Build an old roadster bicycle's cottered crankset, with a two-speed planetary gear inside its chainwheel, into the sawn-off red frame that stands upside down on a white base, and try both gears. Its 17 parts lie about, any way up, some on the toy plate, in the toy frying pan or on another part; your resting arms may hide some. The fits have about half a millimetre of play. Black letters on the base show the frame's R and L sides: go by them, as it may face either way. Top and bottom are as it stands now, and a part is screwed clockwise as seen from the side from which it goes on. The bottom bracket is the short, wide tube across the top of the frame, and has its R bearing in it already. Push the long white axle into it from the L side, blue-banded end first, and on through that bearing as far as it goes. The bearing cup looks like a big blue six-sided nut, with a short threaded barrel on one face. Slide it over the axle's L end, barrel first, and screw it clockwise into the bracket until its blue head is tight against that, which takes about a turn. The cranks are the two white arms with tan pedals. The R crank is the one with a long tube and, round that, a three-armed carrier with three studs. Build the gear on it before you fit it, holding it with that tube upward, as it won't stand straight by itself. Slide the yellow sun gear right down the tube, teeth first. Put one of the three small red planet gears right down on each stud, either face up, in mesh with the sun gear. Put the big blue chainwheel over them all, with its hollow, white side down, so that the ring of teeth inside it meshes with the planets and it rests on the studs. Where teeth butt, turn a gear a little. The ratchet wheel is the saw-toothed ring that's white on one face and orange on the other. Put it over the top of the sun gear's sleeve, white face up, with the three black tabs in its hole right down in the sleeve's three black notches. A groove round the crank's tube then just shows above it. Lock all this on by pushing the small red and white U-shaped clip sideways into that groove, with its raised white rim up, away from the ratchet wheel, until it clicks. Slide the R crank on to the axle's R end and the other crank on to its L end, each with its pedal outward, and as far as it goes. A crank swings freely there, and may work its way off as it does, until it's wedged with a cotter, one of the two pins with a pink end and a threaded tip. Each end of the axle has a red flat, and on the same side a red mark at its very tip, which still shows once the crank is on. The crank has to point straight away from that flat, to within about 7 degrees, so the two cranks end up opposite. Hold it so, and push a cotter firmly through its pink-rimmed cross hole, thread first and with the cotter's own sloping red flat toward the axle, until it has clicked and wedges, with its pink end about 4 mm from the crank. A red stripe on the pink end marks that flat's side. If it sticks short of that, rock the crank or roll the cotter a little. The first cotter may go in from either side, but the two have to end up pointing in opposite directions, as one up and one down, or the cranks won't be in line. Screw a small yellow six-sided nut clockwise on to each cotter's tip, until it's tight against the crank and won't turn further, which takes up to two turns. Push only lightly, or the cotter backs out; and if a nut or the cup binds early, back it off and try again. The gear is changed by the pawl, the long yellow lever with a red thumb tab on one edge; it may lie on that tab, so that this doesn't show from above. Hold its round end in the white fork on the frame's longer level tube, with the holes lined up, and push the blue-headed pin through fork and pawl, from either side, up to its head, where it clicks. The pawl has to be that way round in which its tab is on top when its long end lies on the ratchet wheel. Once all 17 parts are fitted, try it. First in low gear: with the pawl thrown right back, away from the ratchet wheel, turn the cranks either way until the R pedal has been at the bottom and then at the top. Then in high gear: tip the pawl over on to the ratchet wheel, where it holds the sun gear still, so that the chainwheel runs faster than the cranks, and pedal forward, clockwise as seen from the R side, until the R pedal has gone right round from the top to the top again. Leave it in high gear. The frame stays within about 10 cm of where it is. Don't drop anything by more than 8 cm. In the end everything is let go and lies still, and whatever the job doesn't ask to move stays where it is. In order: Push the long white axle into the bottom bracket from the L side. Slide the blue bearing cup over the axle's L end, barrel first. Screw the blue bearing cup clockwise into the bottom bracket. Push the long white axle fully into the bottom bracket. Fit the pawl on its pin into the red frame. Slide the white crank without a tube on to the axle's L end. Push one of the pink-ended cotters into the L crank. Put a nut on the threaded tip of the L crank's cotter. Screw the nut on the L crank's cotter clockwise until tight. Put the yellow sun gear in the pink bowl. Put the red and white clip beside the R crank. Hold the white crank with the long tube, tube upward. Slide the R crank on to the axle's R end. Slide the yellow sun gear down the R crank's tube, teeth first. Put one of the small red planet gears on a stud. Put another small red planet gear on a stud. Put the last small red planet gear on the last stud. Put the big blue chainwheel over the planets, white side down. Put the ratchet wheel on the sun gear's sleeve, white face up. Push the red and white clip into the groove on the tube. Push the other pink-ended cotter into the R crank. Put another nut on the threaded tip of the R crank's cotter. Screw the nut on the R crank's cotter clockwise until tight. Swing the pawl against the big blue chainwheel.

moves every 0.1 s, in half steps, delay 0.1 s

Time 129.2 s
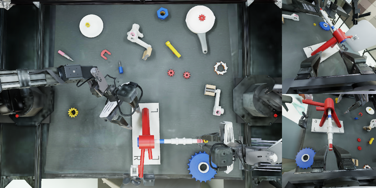C587 R546674219429570506497489599014 L494678235560545434456450426061

R493496499
R497498499
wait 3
R499496498
R493498499499500498490
R488498499
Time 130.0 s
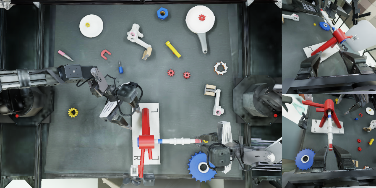C587 R545674219429570505497489599014 L494678235560545434456450426061

R485500501
R484500499
R485502501
R485502501
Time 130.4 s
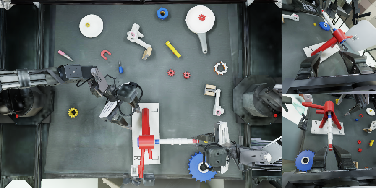C587 R542674219429570505497489599014 L494678235560545434456450426061

R484500499
R484500499
R484500499
R484500499
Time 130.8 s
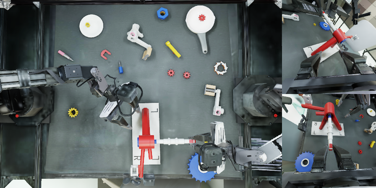C587 R540674219429570505497489599014 L494678235560545434456450426061

R489498501
R487498502
R487500500
R487500500
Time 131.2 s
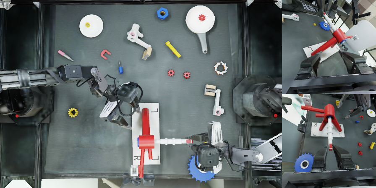C587 R537674219429570505497489599014 L494678235560545434456450426061

R486500498
R486500498
R487498500
R486498498
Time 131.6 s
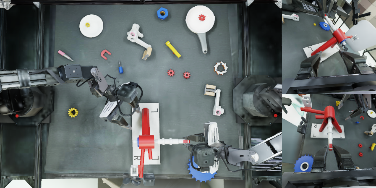C587 R535674219429571505497489599014 L494678235560545434456450426061

R485500501
R487500500
R487500500
R484498499
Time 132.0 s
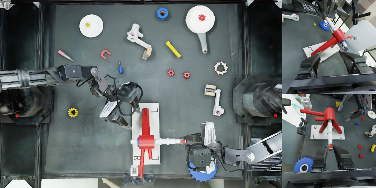C587 R532674219429571506497489599014 L494678235560545434456450426061

R487498500
R486498498
R486498498
R487498500
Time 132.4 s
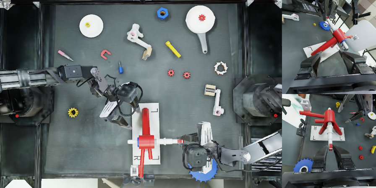C587 R530674219429571506497489599014 L494678235560545434456450426061

R487498500
R487498500
R486498498
R486498498
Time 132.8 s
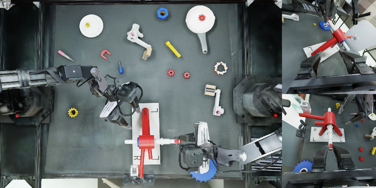C587 R527674219429571506497489599014 L494678235560545434456450426061

R486498498
R486498498
R486498498
R484498499
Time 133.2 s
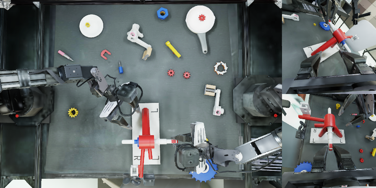C587 R525674219430571506497489599014 L494678235560545434456450426061

R487498500
R487498500
R486498498
R486496498
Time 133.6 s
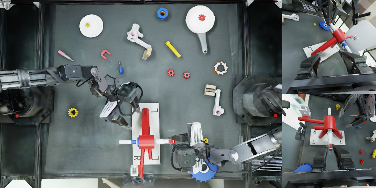C587 R522674219430571506497489599014 L494678235560545434456450426061

R486496498
R486496498
R486498498
R487496500
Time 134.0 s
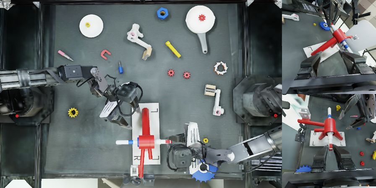C587 R520674219430571506497489599014 L494678235560545434456450426061

R485498501
R487498500
R493496499
hold
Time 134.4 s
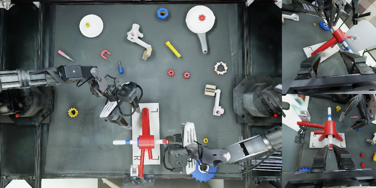C587 R517674219430571506497489599014 L494678235560545434455450426061

R500500500
R500500500
hold
R502498499
R504496498
R504498500
R504498500
R507500501
R509502500500500500490
R509502500
R510502502
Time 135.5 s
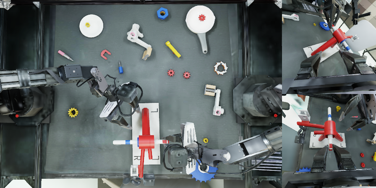C587 R517674219430571506497489599014 L494678235560545434455450426061

R510502502
R509502500
R509502500
R507502501
R508500503
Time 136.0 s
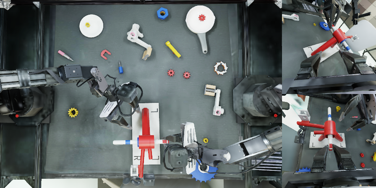C587 R517674219429571506497488599014 L494678235560545434455450426061

R506502499
R504502500
hold
hold
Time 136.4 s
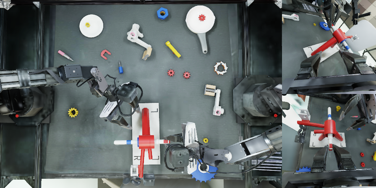C587 R518674219429571506497489599014 L494678235560545434455450426061

hold
R500502500501500497517
R500500500499500498517
R500500500500500500513
R497498499
R497496499
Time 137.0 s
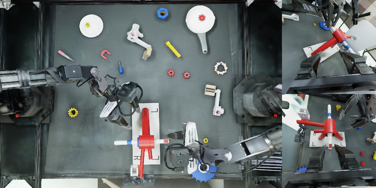C587 R519675219430571506497489599029 L494678235560545434455450426061

hold
hold
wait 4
R520478499500500500530
R539458498500500500530
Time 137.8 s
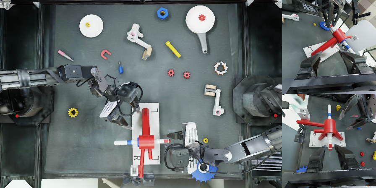C587 R519674219430571506497489599035 L494678235560545434455450426061

R544450534498516496517
R538456571496530493500
R523480607494546487500
R507494631492554484500
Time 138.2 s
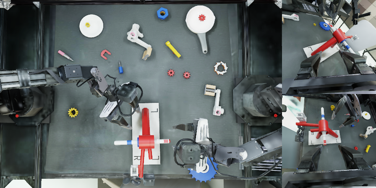C587 R525666226433573512508490599058 L494678235560545434455450426061

R498502635491558482500
R495500632489560483500
R496504630487560484500
R496510630488560481500
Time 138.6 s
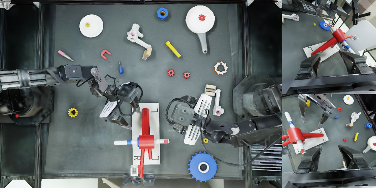C587 R526666249448580529541493591058 L494678235560545434455450426061

R493514629487560482500
R496516630484560481500
R495520628482558482500
R495520628480558483500
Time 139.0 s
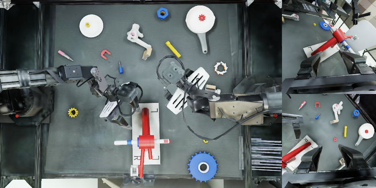C587 R525668272470588537570494571058 L494678235560545434455450426061

R494522626479556484500
R493526624478554487500
R493528624477550489500
R495532623475548490500
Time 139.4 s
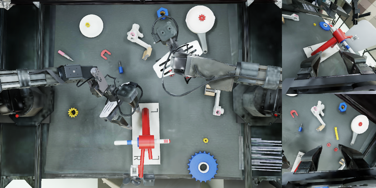C587 R524673294491594532589493545058 L494678235560545434455450426061

R495534623475546495500
R496534625476544496500
R495536623475540499500
R494536622475538504500
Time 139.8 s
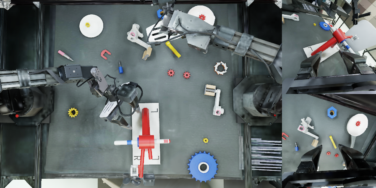C587 R523680315503598519598493519058 L494678235560545434455450426061

R493540620477536507500
R494538617479532508500
R493532598484524508500
R495524579487518509500
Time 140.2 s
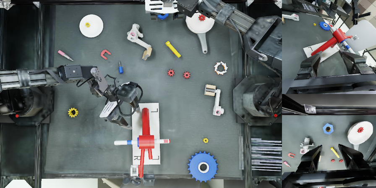C587 R523689335503600504600497499058 L494678235560545434455450426061

R494508541492510506500
R496496520498504505500
R496490504
R495488503
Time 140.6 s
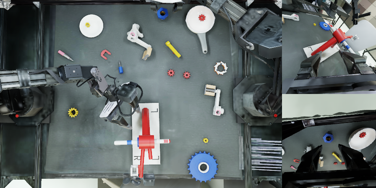C587 R523692343501600499600498493058 L494678235560545434455450426061

R495486503
R496488502
R496488502
R496488502
R499490503
R500492500
R500494500
R498492501
R500496500
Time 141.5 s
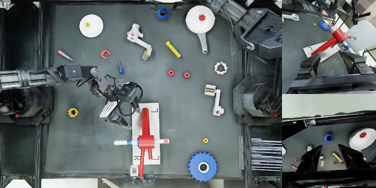C587 R522692343500600499600500493058 L494678235560545434455450426061

R499498498
R501498502
hold
hold
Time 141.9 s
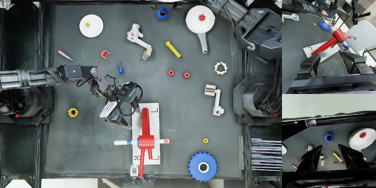C587 R522691343500600499600500493058 L494678235560545434455450426061

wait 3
R500502504500482500500
R500504509500466500500
R501504511500460500500
R502508513499462498500
R503514510497476499500
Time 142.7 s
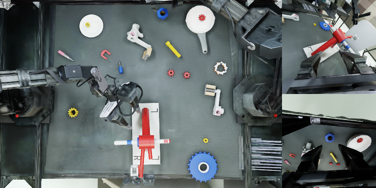C587 R522689344499600500599501514058 L494678235560545434455450426061

R500516504496490497500
R501514502
R501514502
R500514500
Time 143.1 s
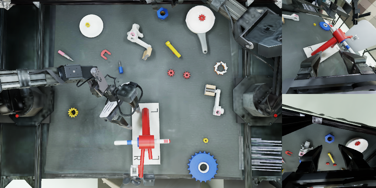C587 R522689345499600499598501521058 L494678235560545434455450426061

R501514502
R501510502
R500506500
R500504500
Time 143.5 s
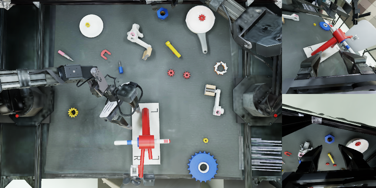C587 R522691345500600499598500521058 L494678235560545434455450426061

hold
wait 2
R500520500501502502500
R499534503
R503542501501502502500
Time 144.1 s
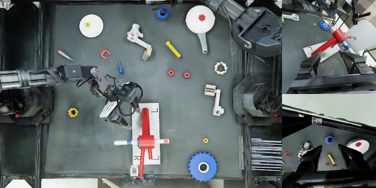C587 R521692345499600499598501521058 L494678235560545434455450426061

R505542497
R504538496
R504534496
R504526496
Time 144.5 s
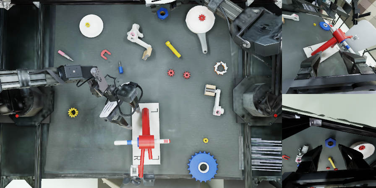C587 R521698346498600500598502520058 L494678235560545434455450426061

R504522494
R504522494
R506526495
R504526494
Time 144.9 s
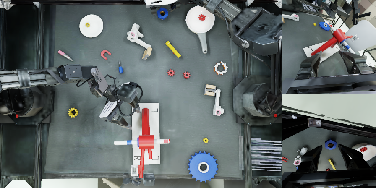C587 R521700346498600500598502520058 L494678235560545434455450426061

R504520494
R506514495
R504508494
R504510494
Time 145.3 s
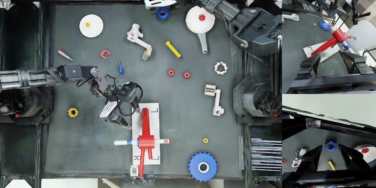C587 R521702346498600500598502520058 L494678235560545434455450426061

R505508493
R504506496
R504504498
hold
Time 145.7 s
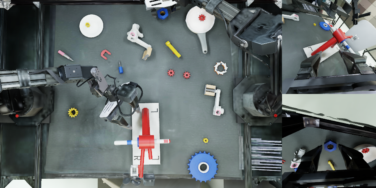C587 R522703345498600499598502520058 L494678235560545434455450426061

hold
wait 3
R500500500501500502460
R500498500501500502460
R498498501503500501460
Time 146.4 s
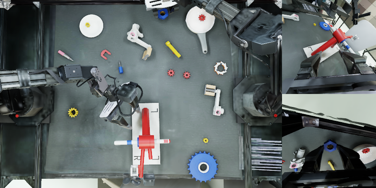C587 R522704345498600499598502520044 L494678235560545434455450426061

R498496501503500501460
R499496503501500502460
R498496501500500500460
hold
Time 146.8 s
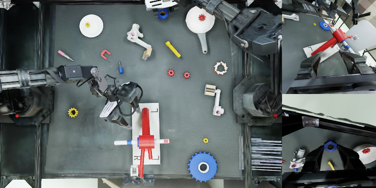C587 R522704345498600499598502520043 L494678235560545434455450426061

hold
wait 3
R499498503
R496498502
R496498502
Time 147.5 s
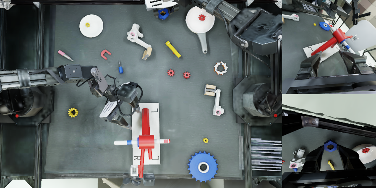C587 R522704345499600499598501520043 L494678235560545434455450426061

hold
hold
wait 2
R502478499
R499454498
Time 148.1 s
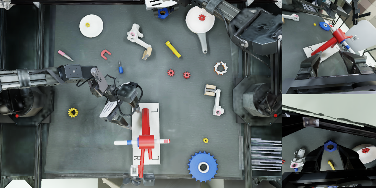C587 R522703345499600499598502520043 L494678235560545434455450426061

R499438498
R498426501
R496442502
R497464504
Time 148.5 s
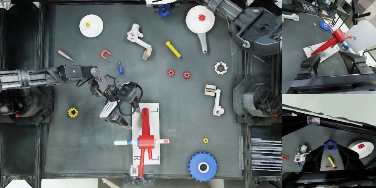C587 R522696345500600498598501520043 L494678235560545434455450426061

R496478502
R498484501
R498484501
R496484502
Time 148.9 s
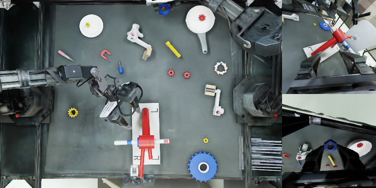C587 R522694345500600498598501520043 L494678235560545434455450426061

R498488501
R500492500
R500494500
hold
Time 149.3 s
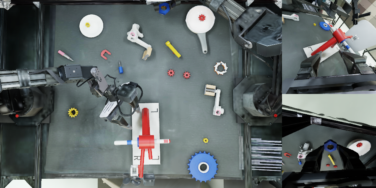C587 R522693345499600499598502520043 L494678235560545434455450426061

hold
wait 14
R503494470503486510490
R507494438504472521490
R510486403513460534490
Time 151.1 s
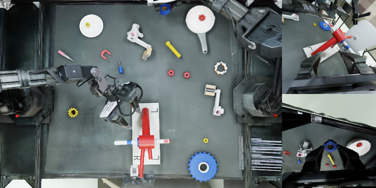C587 R523692343495600500597505525043 L494678235560545434455450426061

R510488377518452540490
R509486361527450545490
R509492357533452544490
R512496360539454541490
